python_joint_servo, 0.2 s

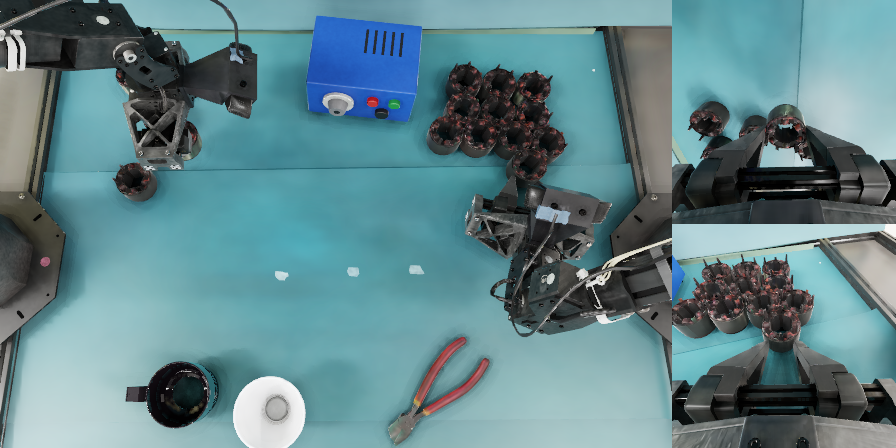R joints 15 23 50 124 -74 -15, 115 -260 21, 88 -21 -42, -23 -97 0, 29. L joints 33 1 34 0 56 30, 166 208 71, -1 1 -100, -100 -4 1, 46. Camera -129 3 677, 28 0 -96, 0 -100 0
right.servo_j([0.270, 0.402, 0.881, 2.160, -1.287, -0.259])
right.gripper.move(0.029)
left.servo_j([0.572, 0.015, 0.586, -0.005, 0.981, 0.530])
left.gripper.move(0.046)

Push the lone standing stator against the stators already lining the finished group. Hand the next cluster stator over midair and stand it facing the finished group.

right.servo_j([0.271, 0.408, 0.886, 2.171, -1.303, -0.257])
right.gripper.move(0.028)
left.servo_j([0.516, -0.011, 0.478, -0.004, 1.091, 0.474])
left.gripper.move(0.020)
